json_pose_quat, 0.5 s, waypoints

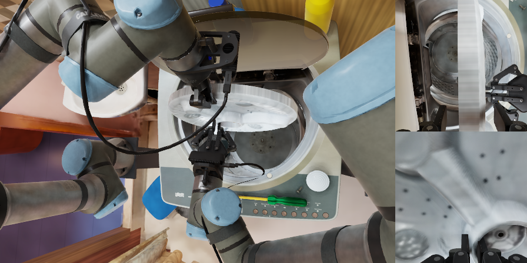R 114 19 128, 93 0 -38, -6 -99 -16, 12. L 168 -20 295, -13 1 -99, -99 4 13, 55. Camera 8 -202 856, 10 36 -93, 4 -93 -36
{"right": {"position": [0.114, 0.019, 0.128], "rotation": [0.047, -0.827, 0.071, -0.556], "gripper": 0.012}, "left": {"position": [0.168, -0.020, 0.295], "rotation": [0.044, 0.692, -0.719, -0.045], "gripper": 0.055}}

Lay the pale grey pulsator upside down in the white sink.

{"right": {"position": [0.114, 0.019, 0.127], "rotation": [0.047, -0.827, 0.071, -0.555], "gripper": 0.000}, "left": {"position": [0.167, -0.019, 0.286], "rotation": [0.044, 0.692, -0.719, -0.046]}}
